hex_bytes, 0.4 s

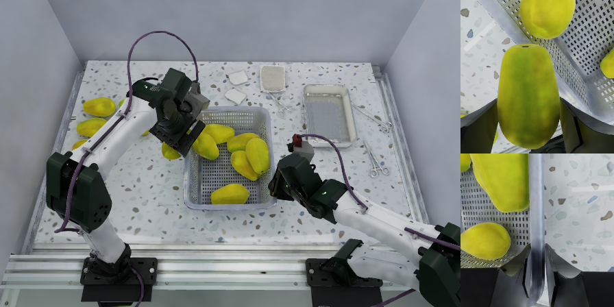R 129 865 380, -26 71 65, 94 33 1, 14. L -146 800 470, 16 96 23, 80 2 -61, 65. Camera 962, 0 87 49, 100 0 0

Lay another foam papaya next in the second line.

800800800800800800FFF6BB5BF825769812A68954
